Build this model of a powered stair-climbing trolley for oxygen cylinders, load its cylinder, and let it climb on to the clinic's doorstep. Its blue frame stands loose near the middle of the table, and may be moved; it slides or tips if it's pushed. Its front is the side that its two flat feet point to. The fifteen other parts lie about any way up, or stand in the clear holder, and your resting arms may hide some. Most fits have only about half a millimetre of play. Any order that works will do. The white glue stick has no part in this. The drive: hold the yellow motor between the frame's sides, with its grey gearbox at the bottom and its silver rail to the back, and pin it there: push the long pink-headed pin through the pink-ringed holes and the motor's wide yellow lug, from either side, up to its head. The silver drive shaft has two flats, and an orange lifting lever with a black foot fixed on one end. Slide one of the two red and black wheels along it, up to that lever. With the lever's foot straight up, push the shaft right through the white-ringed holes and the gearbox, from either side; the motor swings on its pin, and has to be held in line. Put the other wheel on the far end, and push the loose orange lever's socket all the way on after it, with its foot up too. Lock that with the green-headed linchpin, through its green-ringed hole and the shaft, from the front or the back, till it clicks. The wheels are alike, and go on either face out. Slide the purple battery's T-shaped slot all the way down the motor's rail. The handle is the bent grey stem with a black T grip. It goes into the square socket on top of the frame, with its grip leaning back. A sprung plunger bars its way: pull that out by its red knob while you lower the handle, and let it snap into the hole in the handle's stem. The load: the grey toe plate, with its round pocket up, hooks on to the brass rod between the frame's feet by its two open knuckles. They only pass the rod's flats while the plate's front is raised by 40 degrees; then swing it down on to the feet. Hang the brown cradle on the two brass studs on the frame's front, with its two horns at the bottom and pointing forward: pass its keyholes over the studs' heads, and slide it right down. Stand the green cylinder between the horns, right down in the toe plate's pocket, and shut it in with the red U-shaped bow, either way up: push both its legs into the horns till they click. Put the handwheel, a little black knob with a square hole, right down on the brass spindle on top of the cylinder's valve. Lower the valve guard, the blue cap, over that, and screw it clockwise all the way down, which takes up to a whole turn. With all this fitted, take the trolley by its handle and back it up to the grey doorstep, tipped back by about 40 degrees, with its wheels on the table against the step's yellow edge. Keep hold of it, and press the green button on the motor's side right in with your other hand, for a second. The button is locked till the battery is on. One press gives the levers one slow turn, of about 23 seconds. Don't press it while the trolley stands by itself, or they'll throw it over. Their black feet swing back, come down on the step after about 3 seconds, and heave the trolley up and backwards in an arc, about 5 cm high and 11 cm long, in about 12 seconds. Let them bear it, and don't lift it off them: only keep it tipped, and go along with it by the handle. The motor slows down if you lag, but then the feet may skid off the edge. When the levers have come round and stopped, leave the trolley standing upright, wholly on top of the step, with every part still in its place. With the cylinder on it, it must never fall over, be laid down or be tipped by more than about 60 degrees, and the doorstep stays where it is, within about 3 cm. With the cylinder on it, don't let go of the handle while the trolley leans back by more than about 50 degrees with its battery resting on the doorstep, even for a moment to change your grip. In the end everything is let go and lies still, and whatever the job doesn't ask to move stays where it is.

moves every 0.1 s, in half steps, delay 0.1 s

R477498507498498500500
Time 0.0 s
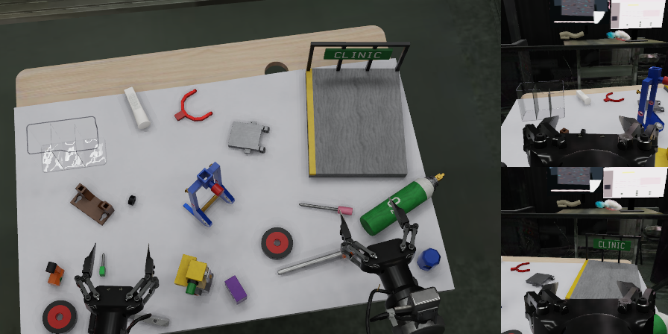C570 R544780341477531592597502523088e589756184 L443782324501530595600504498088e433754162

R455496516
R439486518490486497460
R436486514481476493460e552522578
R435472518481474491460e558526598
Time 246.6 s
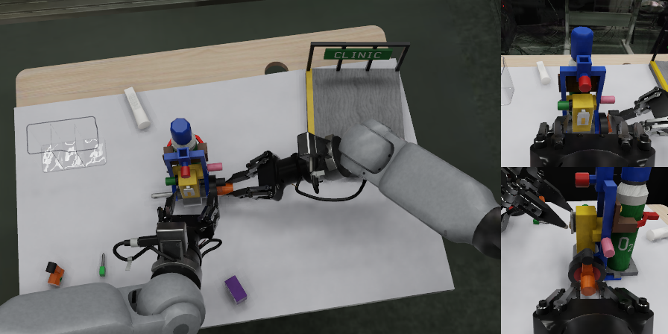C570 R482809355418557495495501600021e600729298 L472786347510560580599492493071e383708266

L489466474520526487505
L485468476520524487500
L487472474520526487500
L482474471527518494500
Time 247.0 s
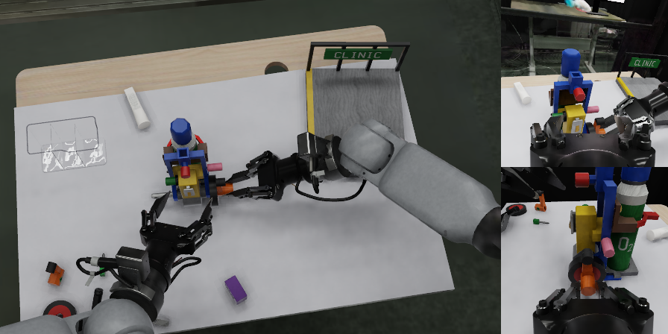C570 R482809355418557495495501600021e600729298 L472777342534543583594484470076e374703249

L474478470532510500500
L478484465532504504500e490518454
L474486468533498506500e495524465
L474488466533498506500
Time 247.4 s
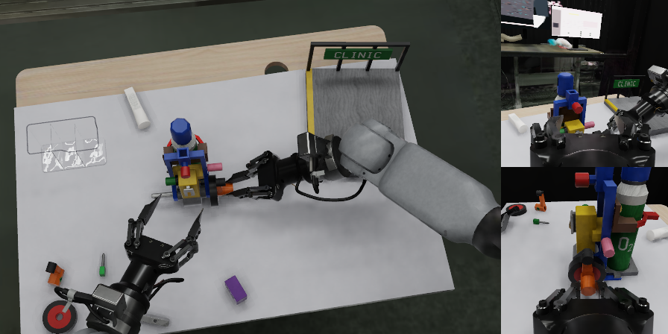C570 R482809355418557495495501600021e600729298 L468770336537520591593496463076e371704239

L472492468533496506500
L470496468531494510500
L474500468531494512500
L474500470528490516500e504538482
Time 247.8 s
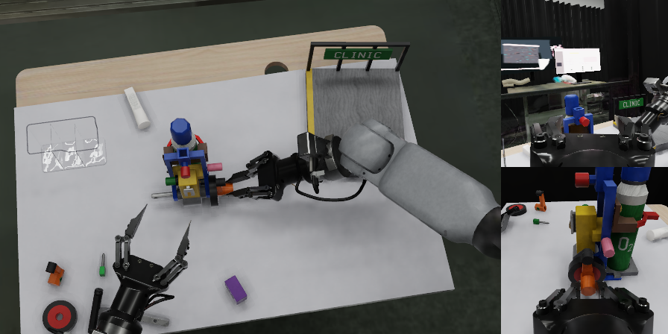C570 R482809355418557495495501600021e600729298 L463765330534498594593512466076e371709236

L473504472523488521500e505538478
L475500475523486523500
L475502476523484525500
L477504477521484525500
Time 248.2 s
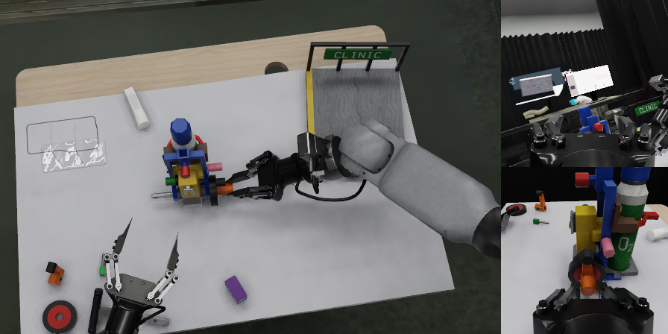C570 R482809355418557495495501600021e600729298 L458764325526485595592533480076e372716233

L475504476521484525500
L475504476523486525500e509534477
L475506476523486525500e510538469
L469508478523482527500
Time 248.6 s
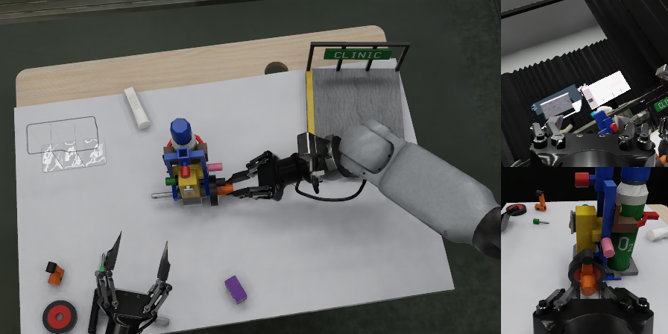C570 R482809355418557495495501600021e600729298 L453764320521473594585552497076e374721231

L473508476520484529500
L475510478516488532500
L474510480512490534500e500506458
L474508480512490534500e497502449
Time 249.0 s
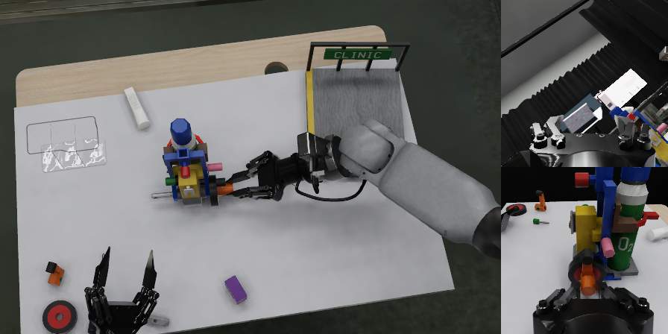C570 R482809355418557495495501600021e600729298 L449764316520465591571570511076e375724227

L470510480509488536500
L474510482510488534500
L478506485508492527500
L483506488507494521500e500498470
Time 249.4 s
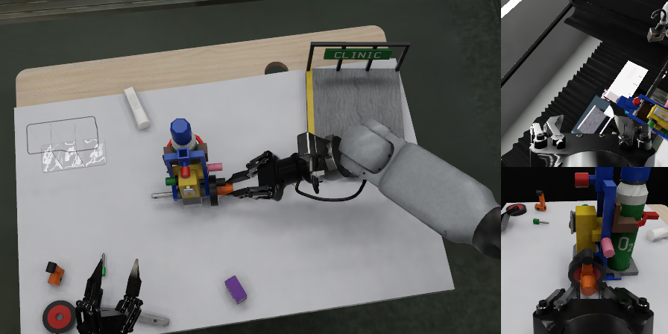C570 R482809355418557495495501600021e600729298 L444765312522463590552583522076e374724221

L487506494502496512500e501504466
L487508494503496510500
L487504492506496515500
L485508490506494519500
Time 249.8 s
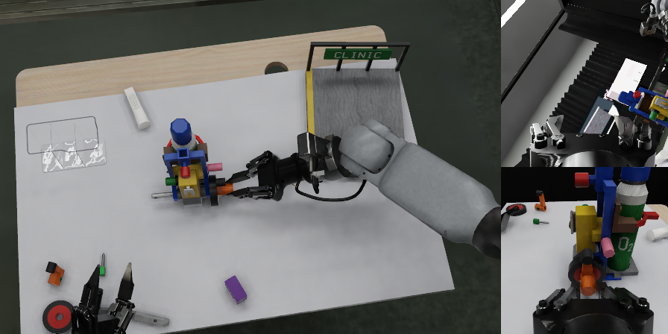C570 R482809355418557495495501600021e600729298 L442766311524462589543587526076e374723217

L485506490504494519500e499496476
L489504492503498510500e501500474
L490504497
L496504499
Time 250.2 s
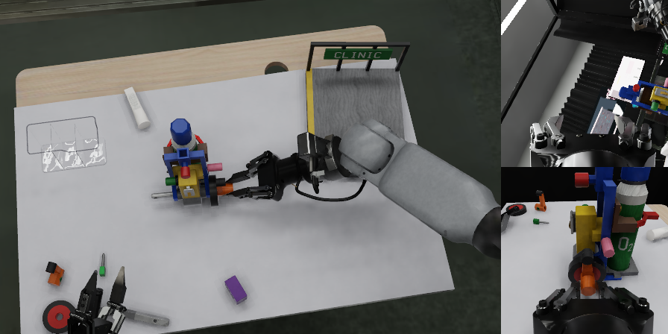C570 R482809355418557495495501600021e600729298 L440766309525462589535589529076e374723214

L498504500
hold
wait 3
L491506493504496517500
L482508485510492532500
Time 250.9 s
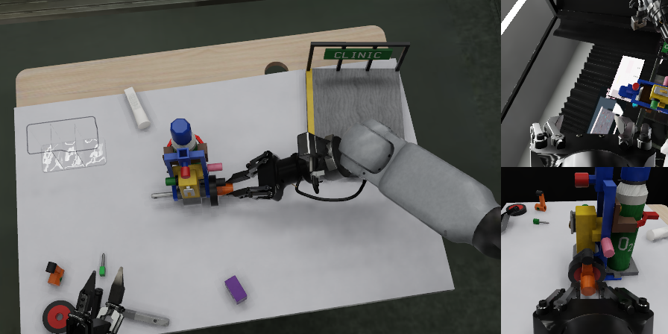C570 R482809355418557495495501600021e600729298 L440767309526462589530590530076e374722214

L474510482511492538500
L476510483509496538500
L476510483505498537500e492468473
L476512483501500538500e490460470
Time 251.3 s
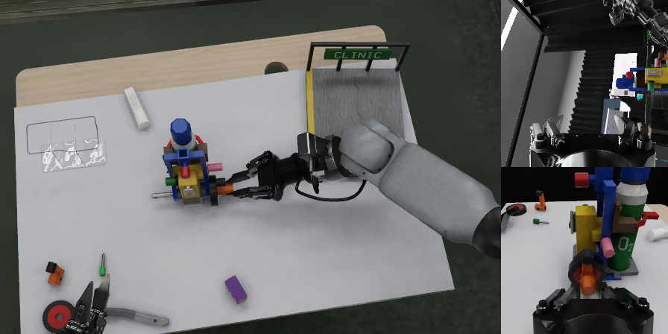C570 R482809355418557495495501600021e600729298 L436768305534464587504593537076e372717212

L474512484499500538500
L478510485501500538500
L482508485501502538500
L482510485499502538500
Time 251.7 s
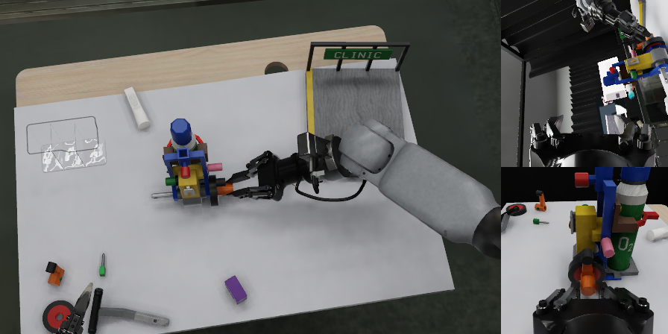C570 R482809355418557495495501600021e600729298 L431771302543475587478590537076e370708209

L480508485499502538500
L482508485499502538500
L481508487499502538500
L481508487497502538500
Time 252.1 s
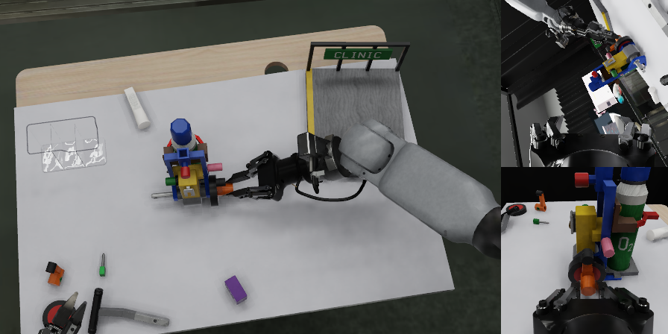C570 R482809355418557495495501600021e600729298 L427773299550489586453580537076e369697208

L481508487497504536500
L483508488497504536500
L483510490497504538500
L485508490495506538500
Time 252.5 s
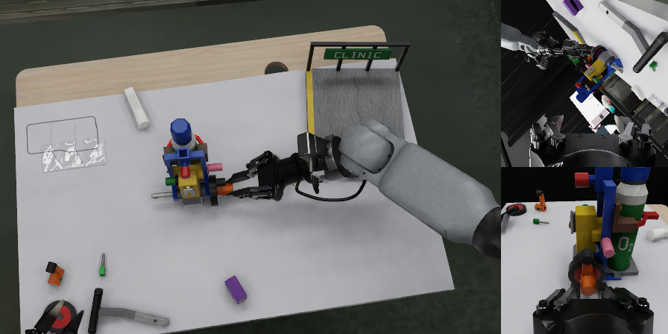C570 R482809355418557495495501600021e600729298 L423776296554507584434566536076e369686206

L483506492495506536500
L485504494496508534500
L485506494493508535500
L484506496493508535500
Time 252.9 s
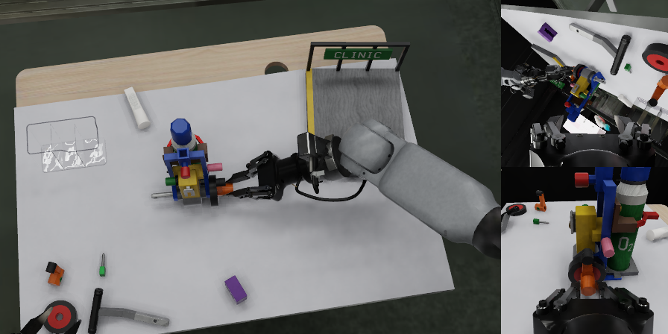C570 R482809355418557495495501600021e600729298 L419779294554526580421548538076e371675203

L489506494493508535500
L489508492491508535500
L491508493489508535500
L491508493489508535500
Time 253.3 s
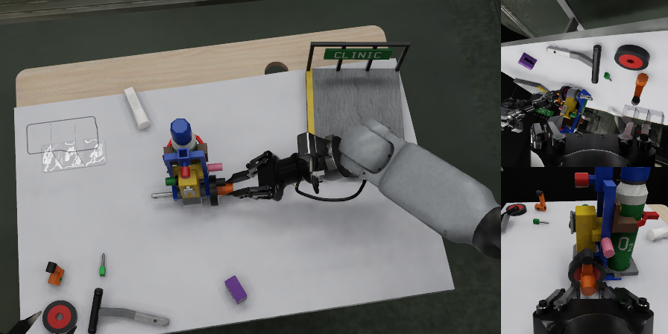C570 R482809355418557495495501600021e600729298 L416782292549546574413528540076e374666200

L493508495490506533500e518468474
L493508495490506533500e518474474
L492508497491506535500
L490512497491504535500
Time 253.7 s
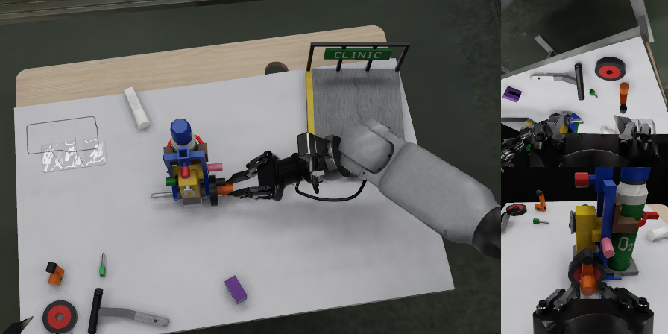C570 R482809355418557495495501600021e600729298 L413786290537564567410507542076e377660197

L485530494495504524500
L479546491496502512500
L475548491495500507500
L482544498
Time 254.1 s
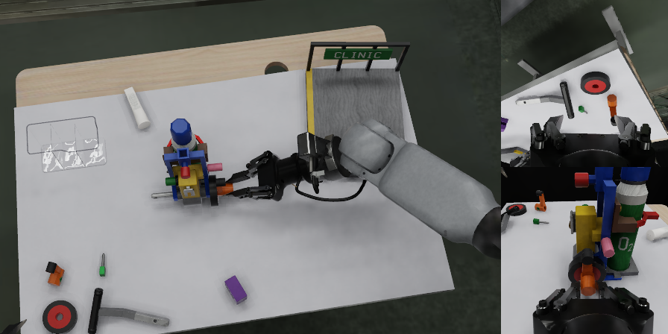C570 R482809355418557495495501600021e600729298 L409793289529570565410497544076e376662198

L489540505
L493536505
L494530503
L496524503
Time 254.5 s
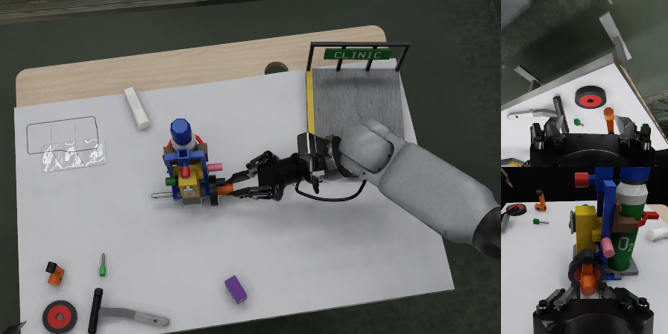C570 R482809355418557495495501600021e600729298 L407800291529571564410497544076e373667200

L496520501
L496516501
L496516501
L498516502
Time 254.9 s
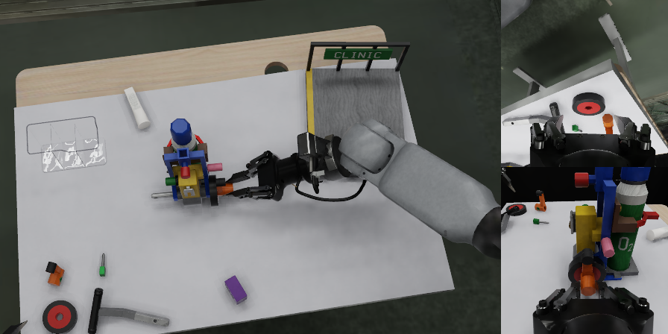C570 R482809355418557495495501600021e600729298 L406803291529571564410497544076e372671201

L498516502
L498510500
L498504500
hold
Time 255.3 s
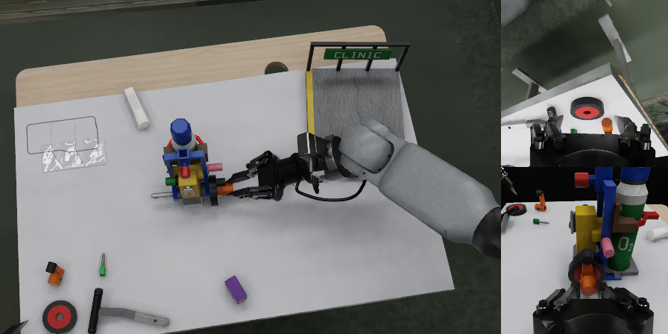C570 R482809355418557495495501600021e600729298 L406805292529571564410497544076e371673202

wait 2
L507512509
L512522518498498500500
L510514517
L506510519
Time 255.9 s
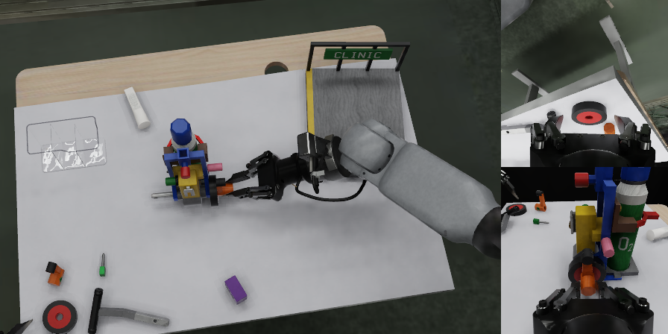C570 R482809355418557495495501600021e600729298 L408808293529572563410498543076e371677203

L504512519
L506512519
L502506514
L502506512
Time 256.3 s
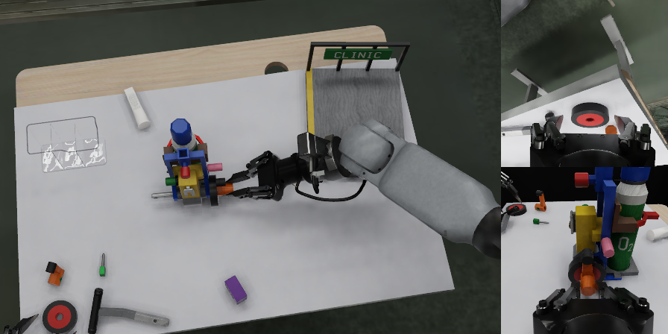C570 R482809355418557495495501600021e600729298 L409811296529572564410498543076e370680204

L502506512
L504508515
L502508516
L502506514500500502500
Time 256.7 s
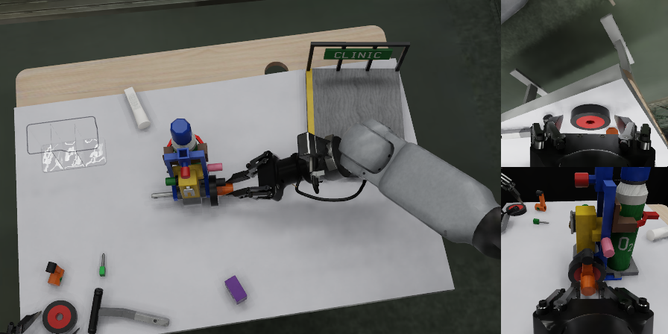C570 R482809355418557495495501600021e600729298 L410813297529572564410498543076e369683205

L499500510500500502460
L499496506502500500460
L500498502500500500460
L500498500500500500460
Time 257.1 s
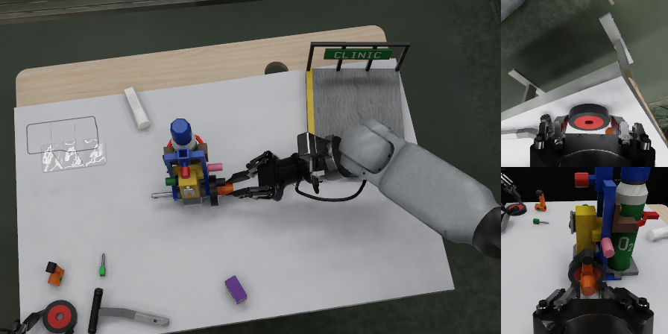C570 R482809355418557495495501600021e600729298 L410813298528572564410497543060e369684205

L500498502500500500460
L502498502500500500460
hold
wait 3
L502482502496494497490
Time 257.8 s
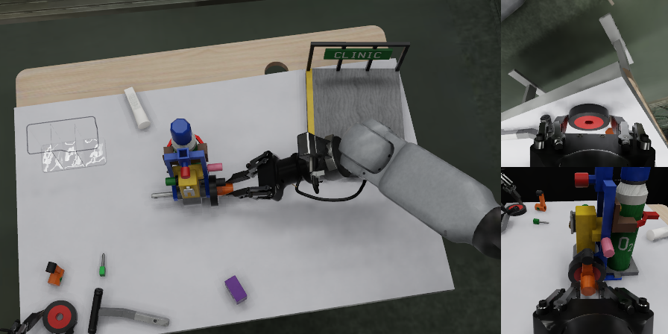C570 R482809355418557495495501600021e600729298 L410813298528572563410497543060e369683205

L502468502493490495490
L507464509487484490490
L511470510482476485490
L514472514482476483490
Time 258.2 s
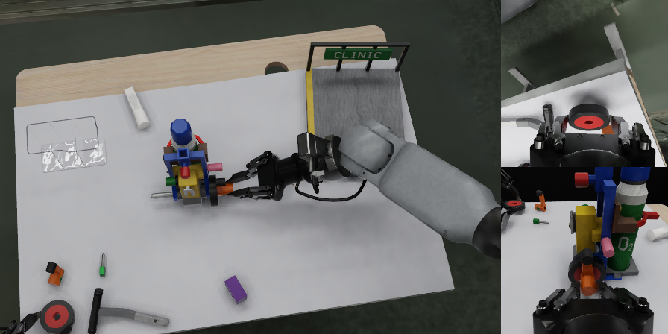C570 R482809355418557495495501600021e600729298 L410809298525577558405508530060e370680203

L514474518482476485490
L511476522482474485490
L515476522482476485490
L517480524482476485490
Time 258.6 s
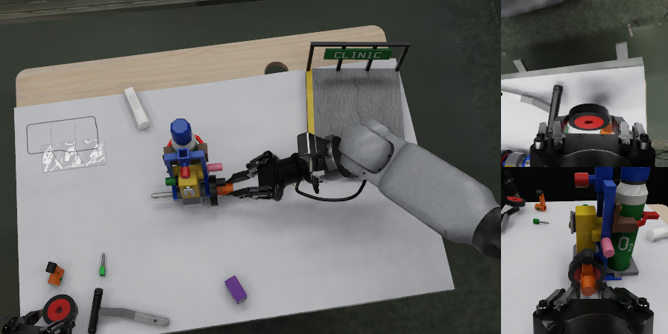C570 R482809355418557495495501600021e600729298 L412805300523583550403522509060e370681203

L518478529482476483490
L518480529482476483490
L512482532482474485490
L514486534480474485490
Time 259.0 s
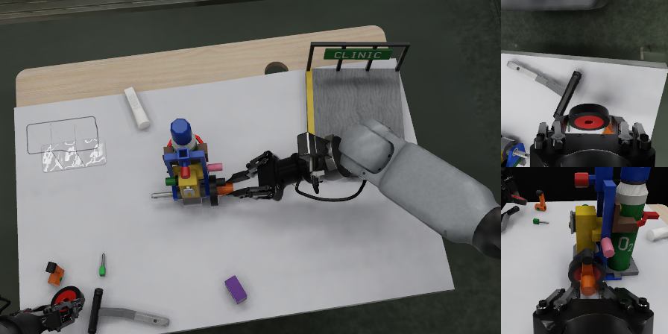C570 R482809355418557495495501600021e600729298 L416803304525588541407533486060e369686205

L513486538482476485490
L513488540482476485490
L513490538480476485490
L517490543480474485490
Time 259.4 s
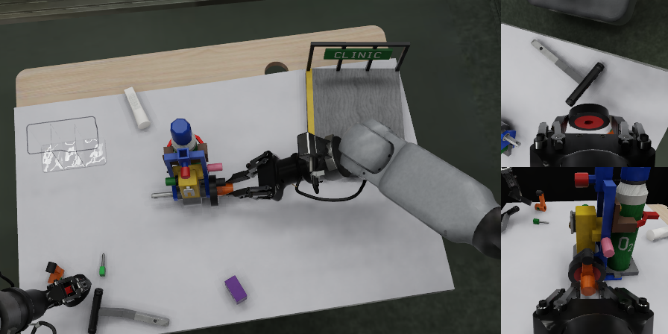C570 R482809355418557495495501600021e600729298 L420801309529591530415539464060e368695211

L514492544482474485490
L516494545482476485490
L514496544480474485490
L518496549480474485490
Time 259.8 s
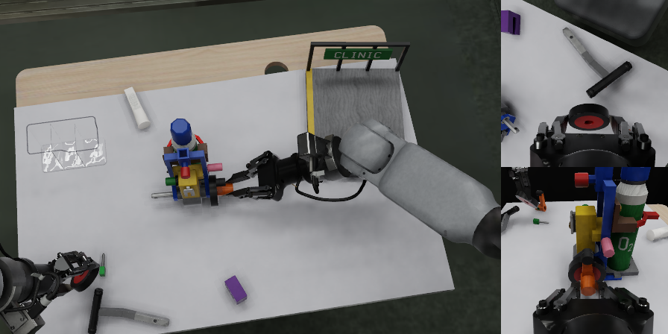C570 R482809355418557495495501600021e600729298 L424801316534592521428540443060e369705220

L517498551480474485490
L519500551480474483490
L517502551480474483490
L517504551478474483490e523550554
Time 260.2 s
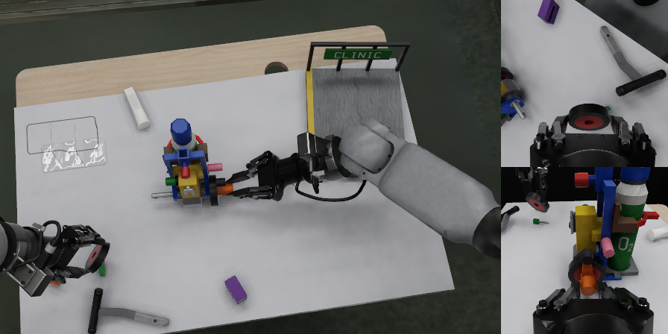C570 R482809355418557495495501600021e600729298 L429801324542590513445537425060e372714231

L519504551478474483490e525548554
L521508551478472483490
L522510549478472485490
L523508552480474483490
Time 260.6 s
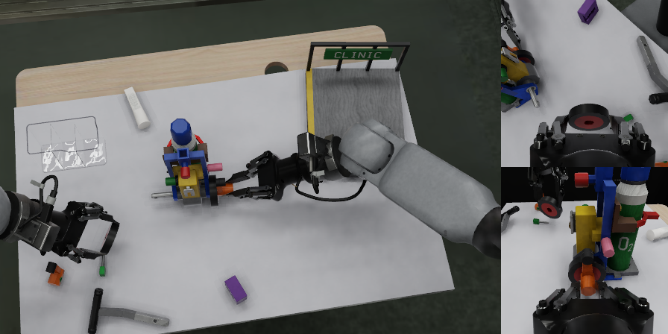C570 R482809355418557495495501600021e600729298 L434803334551586507464528411060e377722242

L523510552480474483490
L519512551478472483490
L522512549480472483490
L510508532489484490490e512496530
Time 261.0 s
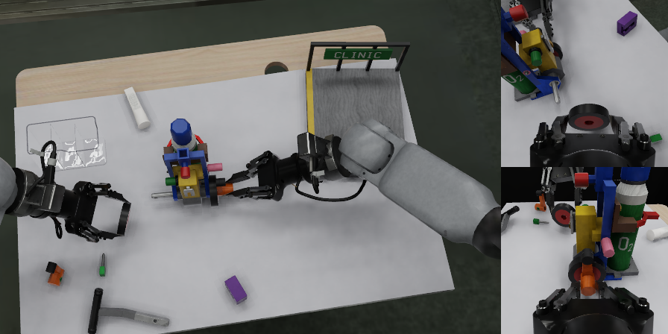C570 R482809355418557495495501600021e600729298 L440805343560580505485518403060e382727252

L509508523489486490490e509492525
L509508525487484490490
L511512526487484490490
L508508517493490493490
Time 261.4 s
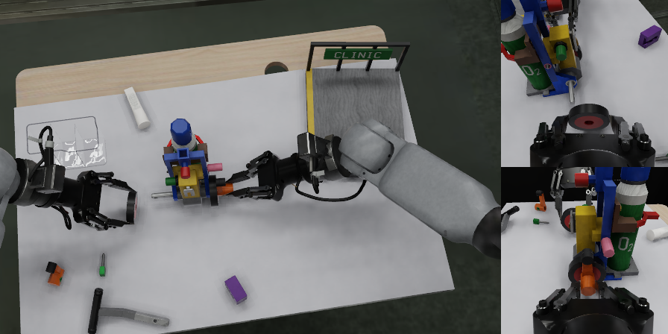C570 R482809355418557495495501600021e600729298 L443806347565576505495511401060e385728257

L504506515495490495490
L506504515493488495490e502494512
L508506513493490493490e504492513
L505508511495492495490
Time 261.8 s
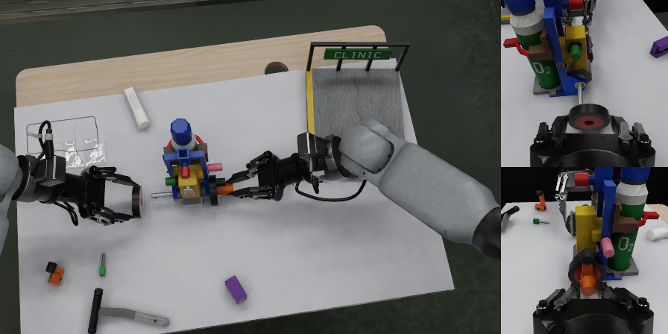C570 R482809355418557495495501600021e600729298 L445807350568573506502506400060e387729260

L506508513495490495490
L508506513493490495490
L505506507494494497490
hold
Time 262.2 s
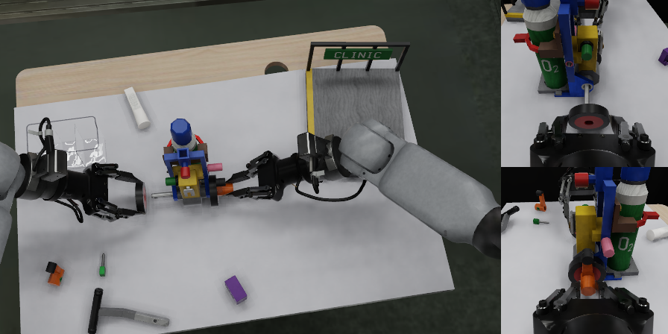C570 R482809355418557495495501600021e600729298 L446808352570571507507502400060e389729261

hold
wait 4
L504502503503500496490
L510506503503500494490
L508508501
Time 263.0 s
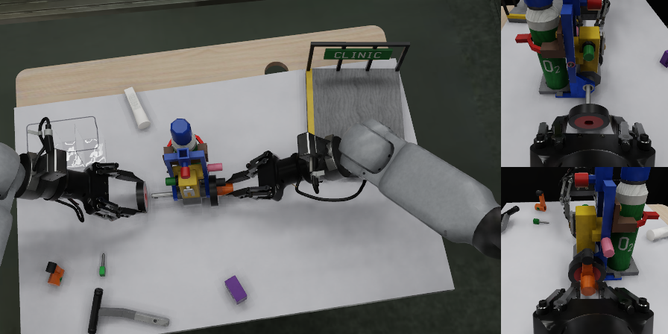C570 R482809355418557495495501600021e600729298 L447809352571570508508503400060e389730262

L510504501
L512504500
L510504499
L510502497e497490504
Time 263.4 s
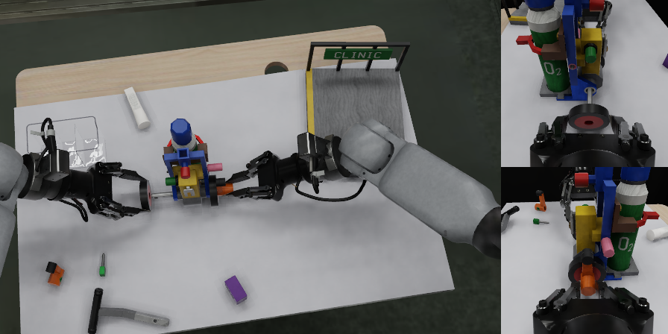C570 R482809355418557495495501600021e600729298 L449809353572569508508503400060e389730262

L512502498e495488505
L512504498
L514502498
L516502498
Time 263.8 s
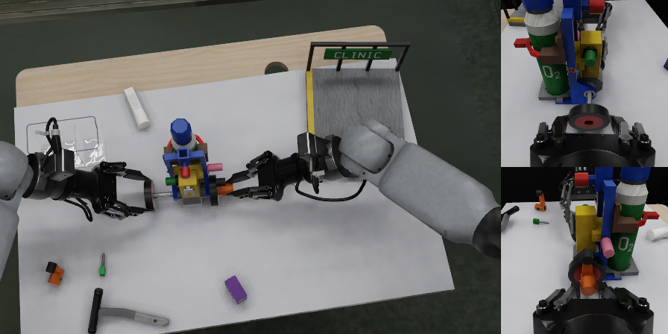C570 R482809355418557495495501600021e600729298 L450809353572569508509503400060e389729263

L520502499
L514502500
L514502498
L516502498
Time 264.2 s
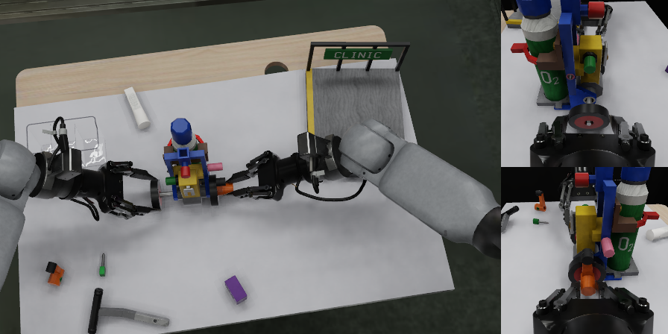C570 R482809355418557495495501600021e600729298 L453808353572569508509503400060e390729263

L516502498
L514502498
L514502500
L514502500e499492506
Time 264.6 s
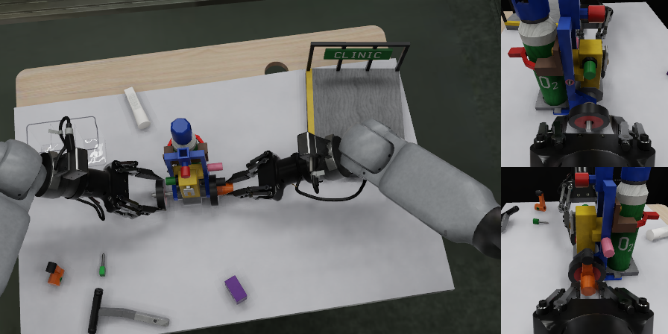C570 R482809355418557495495501600021e600729298 L456808354572569508509503400060e390729263

L516502498e499490506
L514500498
L512500500
L506500499
